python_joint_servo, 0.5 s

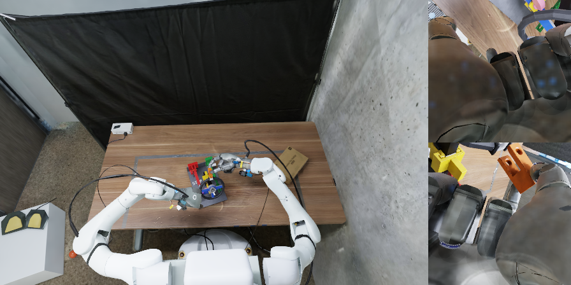R joints -31 -38 -17 -122 24 -50 43, 481 12 312, -43 83 -36, -83 -22 50, 19, tips -39 -150 230, -38 -178 232, -13 -144 130, 6 -146 130, 25 -150 123. L joints 20 68 29 -134 12 -50 -59, 327 114 238, 22 18 -96, 19 -97 -14, 50, tips -40 134 237, -40 193 237, -12 143 138, 9 144 134, 28 149 125. Camera -86 2 1391, 56 -1 -83, -4 -100 -2
right.servo_j([-0.544, -0.672, -0.292, -2.122, 0.420, -0.875, 0.749])
right.gripper.move(0.019)
right.move_thumb(-0.039, -0.150, 0.230)
right.move_index(-0.038, -0.178, 0.232)
right.move_middle(-0.013, -0.144, 0.130)
right.move_ring(0.006, -0.146, 0.130)
right.move_little(0.025, -0.150, 0.123)
left.servo_j([0.347, 1.183, 0.499, -2.332, 0.209, -0.874, -1.022])
left.gripper.move(0.050)
left.move_thumb(-0.040, 0.134, 0.237)
left.move_index(-0.040, 0.193, 0.237)
left.move_middle(-0.012, 0.143, 0.138)
left.move_ring(0.009, 0.144, 0.134)
left.move_little(0.028, 0.149, 0.125)

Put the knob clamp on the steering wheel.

right.servo_j([-0.560, -0.676, -0.291, -2.127, 0.414, -0.863, 0.742])
right.gripper.move(0.000)
